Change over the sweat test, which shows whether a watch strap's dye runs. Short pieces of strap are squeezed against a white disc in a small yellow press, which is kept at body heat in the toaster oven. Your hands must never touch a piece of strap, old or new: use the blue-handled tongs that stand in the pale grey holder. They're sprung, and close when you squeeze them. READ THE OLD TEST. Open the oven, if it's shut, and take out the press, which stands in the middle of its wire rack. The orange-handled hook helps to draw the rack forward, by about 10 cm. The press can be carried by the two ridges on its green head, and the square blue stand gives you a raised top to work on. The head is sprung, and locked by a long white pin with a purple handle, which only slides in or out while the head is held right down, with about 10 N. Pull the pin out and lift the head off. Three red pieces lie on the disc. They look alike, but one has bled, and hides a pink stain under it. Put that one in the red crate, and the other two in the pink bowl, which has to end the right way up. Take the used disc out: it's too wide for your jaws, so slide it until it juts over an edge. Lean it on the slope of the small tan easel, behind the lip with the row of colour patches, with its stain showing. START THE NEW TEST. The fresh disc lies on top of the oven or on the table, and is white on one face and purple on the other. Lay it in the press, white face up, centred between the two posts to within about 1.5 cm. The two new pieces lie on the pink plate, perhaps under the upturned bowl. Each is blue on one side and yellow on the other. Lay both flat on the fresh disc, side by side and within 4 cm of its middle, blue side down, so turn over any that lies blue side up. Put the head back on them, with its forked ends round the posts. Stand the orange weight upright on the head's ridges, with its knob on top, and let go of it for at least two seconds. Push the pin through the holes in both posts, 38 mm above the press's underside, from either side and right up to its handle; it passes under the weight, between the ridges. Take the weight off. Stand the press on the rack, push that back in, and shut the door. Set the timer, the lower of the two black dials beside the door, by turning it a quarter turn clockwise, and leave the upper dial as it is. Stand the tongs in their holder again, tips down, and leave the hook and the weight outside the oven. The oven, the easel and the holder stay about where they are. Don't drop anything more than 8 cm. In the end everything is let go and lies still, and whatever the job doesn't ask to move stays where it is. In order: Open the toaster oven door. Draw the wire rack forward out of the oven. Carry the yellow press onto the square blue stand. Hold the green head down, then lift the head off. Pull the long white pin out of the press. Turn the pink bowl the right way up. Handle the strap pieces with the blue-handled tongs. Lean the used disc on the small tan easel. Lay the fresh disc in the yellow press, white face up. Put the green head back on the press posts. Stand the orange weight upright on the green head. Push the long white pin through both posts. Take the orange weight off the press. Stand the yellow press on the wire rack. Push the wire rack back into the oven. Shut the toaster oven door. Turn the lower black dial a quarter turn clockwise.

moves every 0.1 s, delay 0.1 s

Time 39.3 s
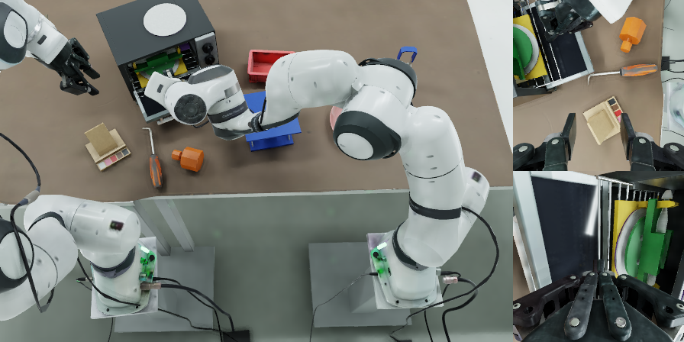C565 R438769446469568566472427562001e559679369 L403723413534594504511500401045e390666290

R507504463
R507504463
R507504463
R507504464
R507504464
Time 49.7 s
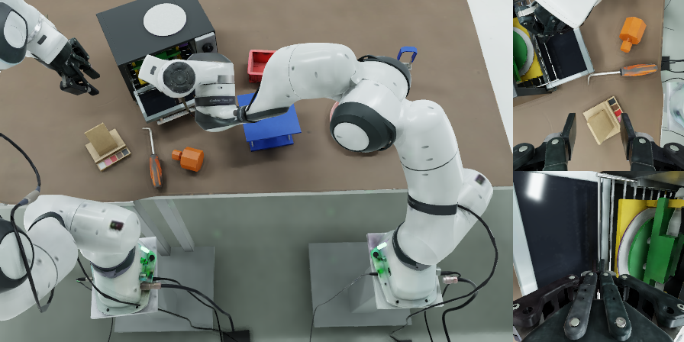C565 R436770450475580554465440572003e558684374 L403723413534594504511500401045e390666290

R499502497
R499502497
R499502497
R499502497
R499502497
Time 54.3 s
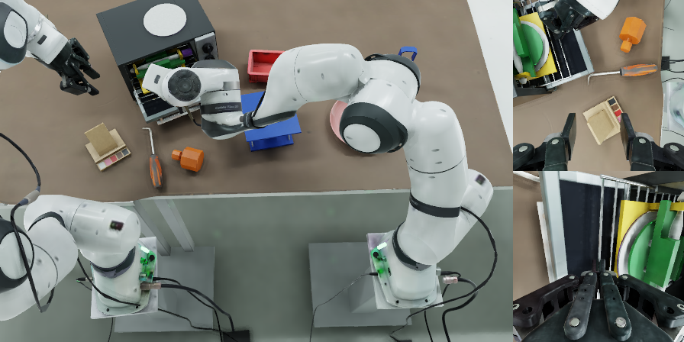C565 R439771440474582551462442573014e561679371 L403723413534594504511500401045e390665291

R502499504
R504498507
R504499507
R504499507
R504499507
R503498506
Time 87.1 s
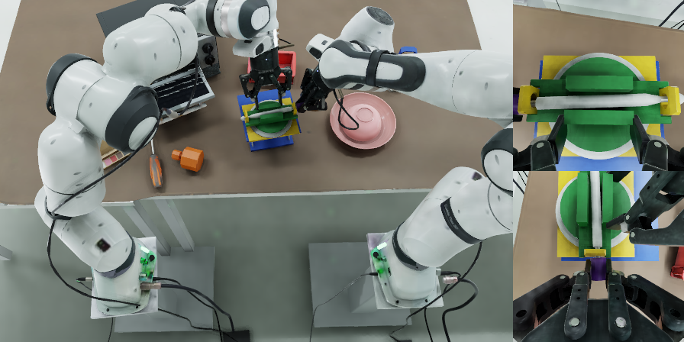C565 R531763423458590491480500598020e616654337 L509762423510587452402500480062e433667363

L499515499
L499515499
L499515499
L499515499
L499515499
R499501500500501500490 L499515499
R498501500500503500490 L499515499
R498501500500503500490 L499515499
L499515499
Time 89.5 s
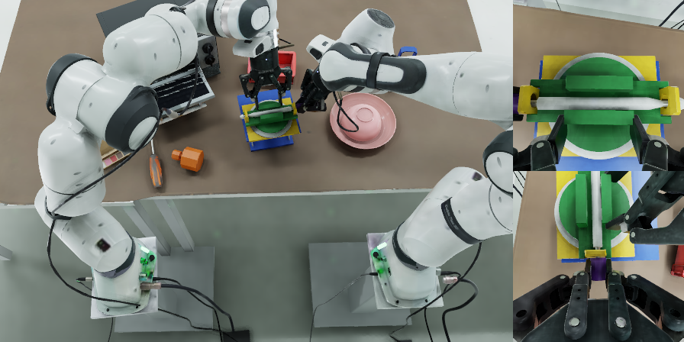C565 R530763423457590493483500599020e616654337 L509762423510587452402500480062e433667363

R502502500 L499515499
R502502500 L499515499
R502502500 L499515499
R502502500 L499515499
R502501500 L499515499
R502501500 L499515499
R502501500 L499515499
R502501500 L499515499
R502501500 L499515499
R502501500 L499515499
R502501500 L499515499
R501502499 L499515499
R501502498 L499515499
R501502499 L499515499
R501502499 L499515499
R501502499 L499515499
R501502499 L499515499
R501502499 L499515499
R500502499 L499515499
R500502499 L499515499
R500501499 L499515499
R500501499 L499515499
R500501499 L499515499
R500501499 L499515499
L499515499
L499515499
R501502498 L499515499
R501503497 L499515499
R501503497 L499515499
R501503497 L499515499
R501503497 L499515499
R501503497 L499515499
R501503497 L499515499
R501503497 L499515499
R501503497 L499515499
R501503497 L499515499
R501503497 L499515499
R501503497 L499515499
R501503497 L499515499
R501503497 L499515499
R501503497 L499515499
R501503497 L499515499
R501503497 L499515499
R501503497 L499515499
R501503497 L499515499
R501503497 L499515499
R501503497 L499515499
R501503497 L499515499
R501503497 L499515499
R501503497 L499515499
R501503497 L499515499
R501503497 L499515499
R501503497 L499515499
R501503497 L499515499
R501503497 L499515499
R501503497 L499515499
R501503497 L499515499
R501503497 L499515499
R501503497 L499515499
R501503497 L499515499
R501503497 L499515499
R501503497 L499515499
R501503497 L499515499
R501503497 L499515499
R501503497 L499515499
R501503497 L499515499
R501503497 L499515499
R501503497 L499515499
R501503497 L499515499
R501503497 L499515499
R501503497 L499515499
R501503497 L499515499
R500503497 L499515499
R500503497 L499515499
R500503497 L499515499
R500503497 L499515499
R500503497 L499515499
R500503497 L499515499
R500503497 L499515499
R500503497 L499515499
R500503497 L499515499
R500503497 L499515499
R500503497 L499515499
R500503497 L499515499
R500503497 L499515499
R500503497 L499515499
R500503497 L499515499
R500503497 L499515499
R500503497 L499515499
R500503497 L499515499
R500503497 L499515499
R500503497 L499515499
R500503497 L499515499
R500503497 L499515499
R500503497 L499515499
R500503497 L499515499
R500503497 L499515499
R500503497 L499515499
R500503497 L499515499
R500503497 L499515499
R500503497 L499515499
R501504497 L499515499
R501504497 L499515499
R501504497 L499515499
R501504497 L499515499
R501504497 L499515499
R501504497 L499515499
R501504497 L499515499
R501504497 L499515499
R501504497 L499515499
R501504497 L499515499
R501504497 L499515499
R501504497 L499515499
R501504497 L499515499
R501504497 L499515499
R501504497 L499515499
R501503497 L499515499
R501503497 L499515499
R501503497 L499515499
R501503497 L499515499
R501503497 L499515499
R501503497 L499515499
R501503497 L499515499
R501503497 L499515499
R500503497 L499515499
R501503497 L499515499
R500503497 L499515499
R501503497 L499515499
R500503497 L499515499
R500503497 L499515499
R500503497 L499515499
R500504497 L499515499
R500504497 L499515499
R500504497 L499515499
R500504497 L499515499
R500504497 L499515499
R500504497 L499515499
R500504497 L499515499
R500504497 L499515499
R500504497 L499515499
R500504497 L499515499
R500504497 L499515499
R500504497 L499515499
R500504497 L499515499
R500504497 L499515499
R500504497 L499515499
R500504497 L499515499
R500504497 L499515499
R500504497 L499515499
R500504497 L499515499
R500504497 L499515499
R500504497 L499515499
R500504497 L499515499
R500504497 L499515499
R500504497 L499515499
R500504497 L499515499
R500504497 L499515499
R500504497 L499515499
R500504497 L499515499
R500504497 L499515499
R500504497 L499515499
R503504498 L499515499
R506504498 L499515499
R509504499 L499515499
R510504499 L499515499
R510504499 L499515499
R509504499 L499515499
R507504499 L499515499
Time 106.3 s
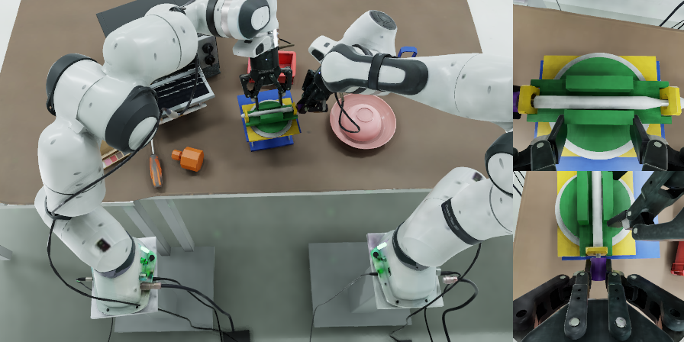C565 R531764423457590493483499598020e617654336 L509762423510587453402500480062e433667363

R507504499 L498515499
R507504499 L498515499
R507504499 L498515499
R507504499 L498515499
R507504499 L498514499
R507504499 L498514499
R507504499 L498515499
R507504499 L498515499
R507504499 L498515499
R507504499 L498514499
R505503500 L498514499
R502502500500500498490 L498514499
R500502501 L498515499
R498501501501499497490 L498514499
R498501501501499497490 L498515499
R498501501501499497490 L498515499
R498501501500499497490 L498514499
R498501501500499497490 L498515499
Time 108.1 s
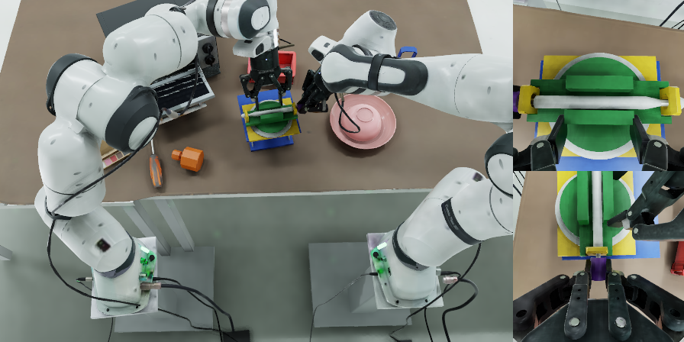C565 R531764423458590494482499598020e617654336 L509762423510587453402500480062e433667363

R498501501 L498515499
R498501501 L498514499
R497501501 L498515499
R497501501 L498514499
R498501501 L498514499
R497501501 L498514499
R497501501 L498515499
R497501501 L498514499
R497501501 L498514499
R498501501 L498515499
R498501501501500497490 L498514499
R498501501501500497490 L498514499
R498501501500500497490 L498514499
R498501501 L498514499
R498501501 L498514499
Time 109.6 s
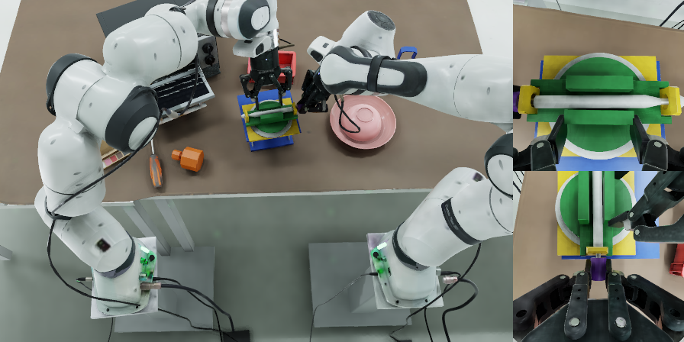C565 R531764423459591494481497598020e617654336 L509762423510587453402501480062e432667363

R498501501 L498514499
R498501501 L498514499
R498501501 L498514499
R498501501 L498514499
R498501501 L498514499
R498501501 L498514499
R498501501 L498514499
R498501501 L498514499
R498501501 L498514499
R497504501 L498514499
R497506501 L498514499
R497506501 L498514499
R497506501 L498514499
R497506501 L498514499
R497506501 L498514499
R497506501 L498514499
R497506501 L498514499
R497506501 L498514499
R497506501 L498514499
R497506501 L498514499
R497506501 L498514499
R497506501 L498514499
R497506501 L498514499
R497506501 L498514499
R497506501 L498514499
R497506501 L498514499
R497506501 L498514499
R497506501 L498514499
R497506501 L498514499
R497506501 L498514499
R497506501 L498514499
R497506501 L498514499
R497506501 L498514499
R497506501 L498514499
R497506501 L498514499
R497506501 L498514499
R497506501 L498514499
R497506501 L498514499
R497506501 L498514499
R497506501 L498514499
R497506501 L498514499
R497506500 L498514499
R497506501 L498514499
R497506500 L498514499
R497506501 L498514499
R497506501 L498514499
R497506500 L498514499
R497506500 L498514499
R497506501 L498514499
R497506500 L498514499
R497506501 L498514499
R497506501 L498514499
R497506501 L498514499
R497506501 L498514499
R500506501 L498514499
R503506501 L498514499
R506506502 L498514499
R507506502 L498514499
R507506502 L498514499
R507506502 L498514499
R507506502 L498514499
R507506502 L498514499
R507506502 L498514499
R507506502 L498514499
R507506502 L498514499
R507506502 L498514499
R507506502 L498514499
R507506502 L498514499
R507506502 L498514499
R507506502 L498514499
R507506502 L498514499
R505505502 L498514499
R502504502500500497490 L498514499
R500502501500500497490 L498514499
R498501501500500497490 L498514499
R498501501500500497490 L498514499
R498501501500500497490 L498514499
R498501501500501497490 L498514499
R498501501 L498514499
R498501501 L498514499
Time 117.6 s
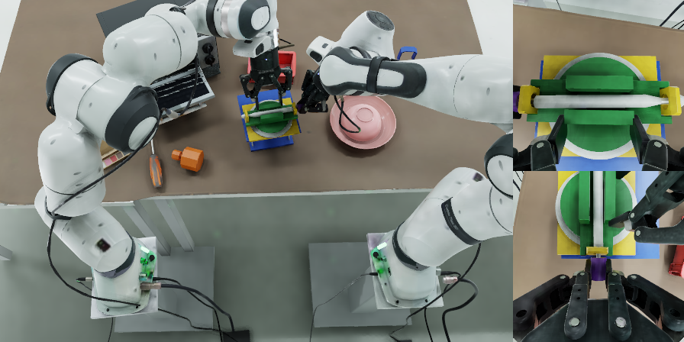C565 R531764423459591495480497598020e617654335 L509762423510587453402501480062e432667363

R498501501 L498514499
R498501501 L498514499
R498501501 L498514499
R497501501 L498514499
R497501501 L498514499
R498501501 L498514499
R497501501 L498514499
R497501501 L498514499
R497501501 L498514499
R497501500501501497490 L498514499
R497501500501501497490 L498514499
R497501500500501497490 L498514499
R497501500 L498514499
R497501500 L498514499
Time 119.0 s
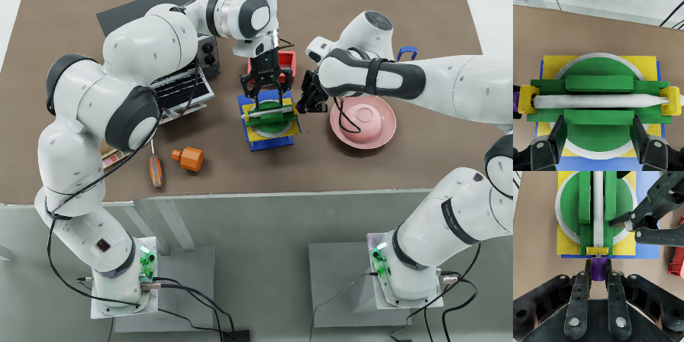C565 R531764423461592495479496598020e616654335 L509762423510587453402501480062e432667363

R497501500 L498514499
R497501500 L498514499
R497501500 L498514499
R497501500 L498514499
R497501500 L498514499
R497501500 L498514499
R497501500 L498514499
R497501500 L498514499
R497501500 L498514499
R497504502 L498514499
R497506504 L498514499
R497506504 L498514499
R497506504 L498514499
R497506504 L498514499
R497506504 L498514499
R497506504 L498514499
R497506504 L498514499
R497506504 L498514499
R497506504 L498514499
R497506504 L498514499
R497506504 L498514499
R497506504 L498514499
R497506504 L498514499
R497506504 L498514499
R497504502 L498514499
R498502501 L498514499
R498500499 L498514499
R499498498 L498514499
R499498498 L498514499
R499498498 L498514499
R499498498 L498514499
R499498498 L498514499
R499498498 L498514499
R499498498 L498514499
R499498498 L498514499
R499498498 L498514499
R499498498 L498514499
R499498498 L498514499
R499498498 L498514499
R499498498 L498514499
R499498498 L498514499
R499498498 L498514499
R499498498 L498514499
R499498498499501498514 L498514499
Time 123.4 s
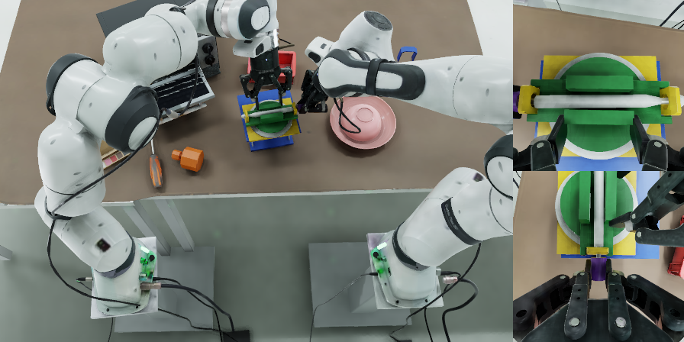C565 R531764423461592496479496598020e616654335 L509762423510587453402501480062e432667363

R499498498499501498510 L498514499
R499498498499501498510 L498514499
R498496499 L498514499
R496492503 L498514499
R496490505 L498514499
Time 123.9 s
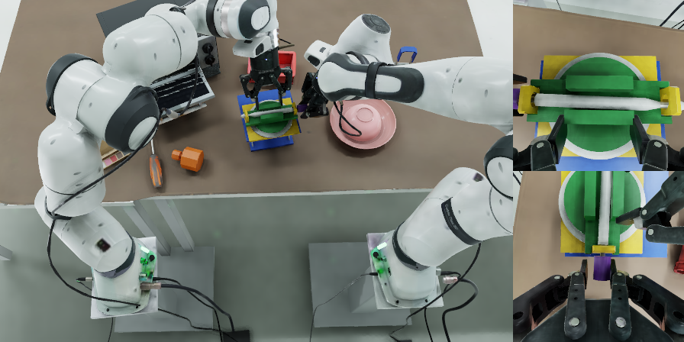C565 R532766421463593495479497598030e616654335 L509762423510587453402501480062e432667363

R496490505 L498514499
R496491504 L498514499
R497494502 L498514499
R499497500 L498514499
L498514499
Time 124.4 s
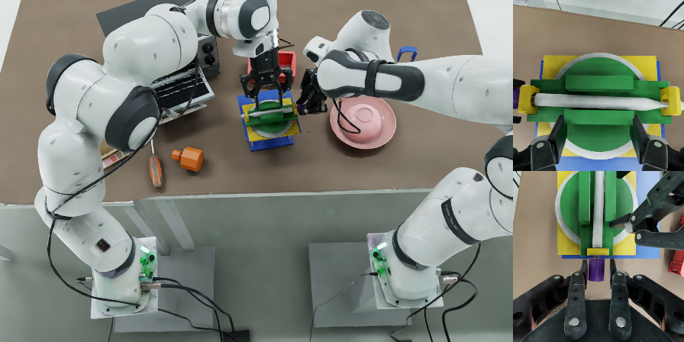C565 R531763423463593496480497598030e616654335 L509762423510587453402501480062e432667363

L498514499
R501500499500500501500 L498514499
R501499499 L498514499
R501498500501500502500 L498514499
R502497500 L498514499
R502497499 L498514499
R501498499 L498514499
R501499499501500502470 L498514499
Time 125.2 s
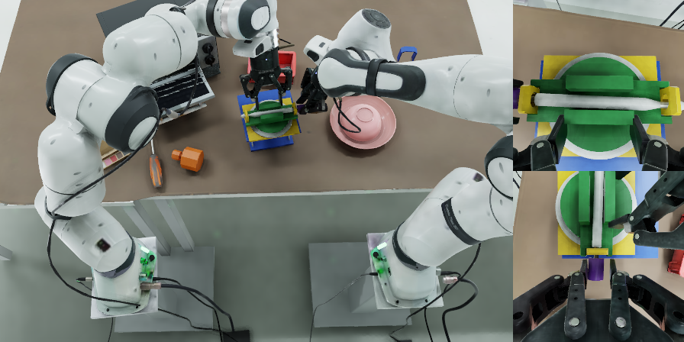C565 R531763423462592496480497598030e617654335 L509762423510587453402501480062e432667363

R501499498500500502470 L498514499
R501500498500500502471 L498514499
R501500498500500502481 L498514499
R501500498500499502481 L498514499
R500500498501499502481 L498514499
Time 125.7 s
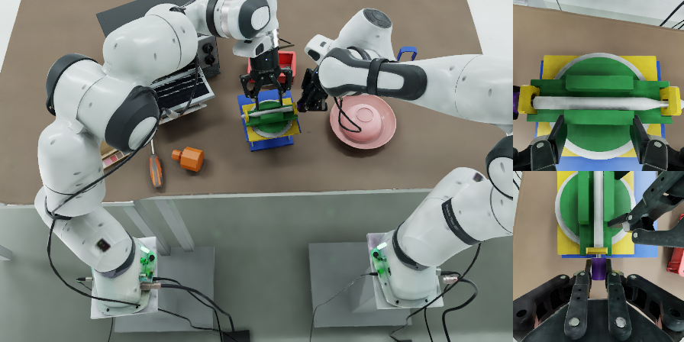C565 R532762423462592496481497598019e617654335 L509762423510587453402501480062e432667363

L498514499
L498514499
L498514499
L498514499
L498514499
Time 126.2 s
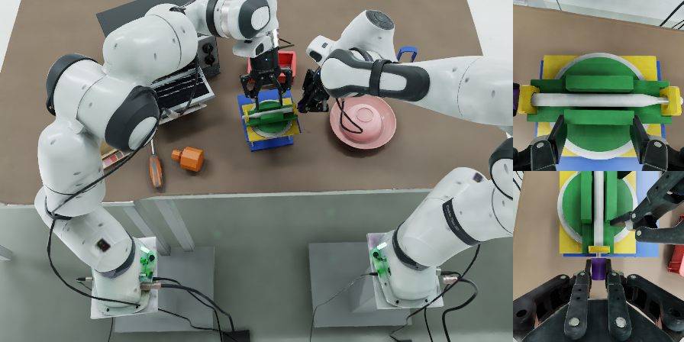C565 R532762423461592496480496598019e618654334 L509762423510587453402501480062e432667363

L498514499
L498514499
L498514499
L498514499
L498514499
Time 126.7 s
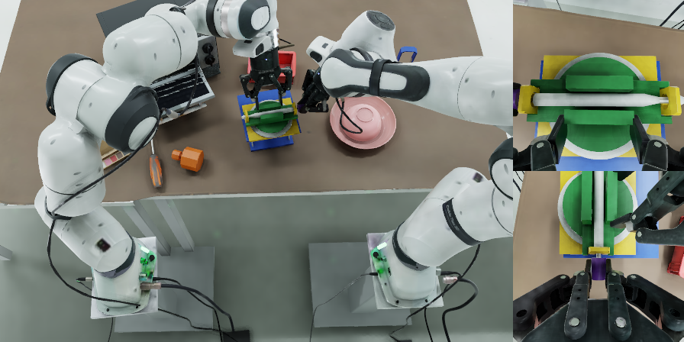C565 R532762423460592496480496598019e618654334 L509762423510587453402501480062e432667363

L498514499
L498514499
L498514499
L498514499
L498514499
L498514499
L498514499
R499499500500501498490 L498514499
R498498500500501497490 L498514499
R498498500500501497490 L498514499
R500498502 L498514499
R502499503 L498514499
R502499503 L498514499
R502499503 L498514499
R502499503 L498514499
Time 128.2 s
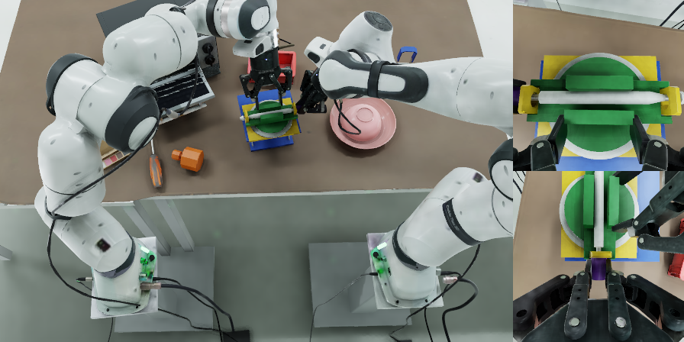C565 R531762422460592496480496598019e618654334 L509762423510587453402501480062e432667363

R502499503 L498514499
R502499503 L498514499
R502499503 L498514499
R502500502 L498514499
R503501501 L498514499
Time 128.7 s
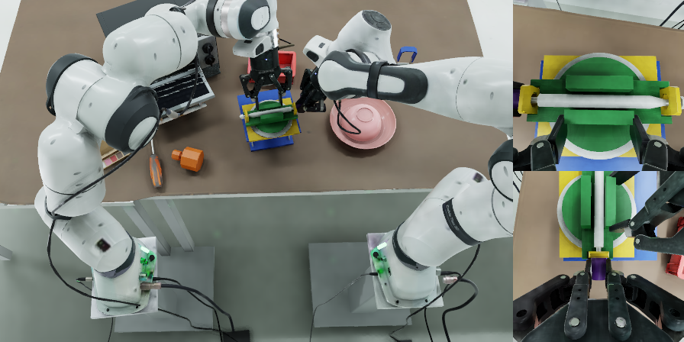C565 R530761423462592497481495598019e618654334 L509762423510587453402501480062e432667363

R503502500 L498514499
R503503499 L498514499
R502502499 L498514499
R501502500 L498514499
L498514499
